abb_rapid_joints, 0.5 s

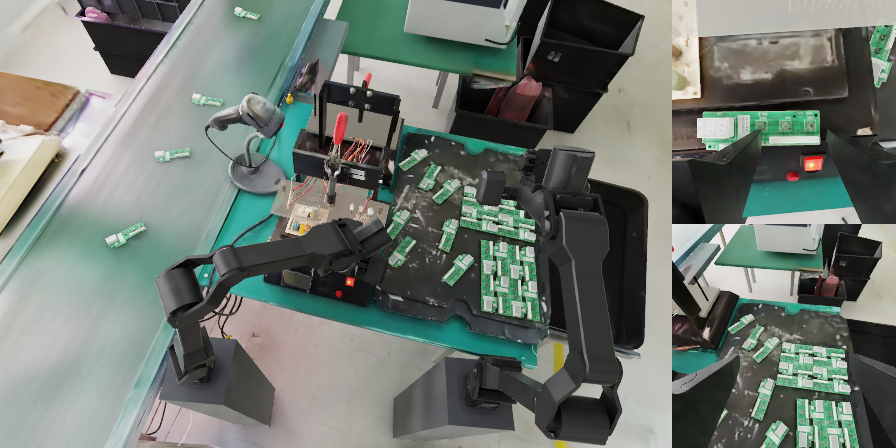R joints -1 69 75 -43 1 0, 352 -322 301, 80 -3 -60, -3 -100 1, 86. L joints -58 103 76 -47 -16 -43, 246 3 91, 38 -9 -92, -23 -97 0, 52. Camera -142 12 942, 50 2 -87, 8 -100 2
T_ROB_R: MoveAbsJ [-1.4,68.6,74.8,-43.2,0.6,-0.1], vmax, fine, tool0;
T_ROB_R: g_MoveTo 86.0;
T_ROB_L: MoveAbsJ [-58.4,103.1,76.3,-46.8,-16.2,-42.6], vmax, fine, tool0;
T_ROB_L: g_MoveTo 51.9;

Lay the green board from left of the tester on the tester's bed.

T_ROB_L: MoveAbsJ [-60.9,94.6,61.4,-27.9,-22.1,-36.3], vmax, fine, tool0;
T_ROB_L: g_MoveTo 51.8;
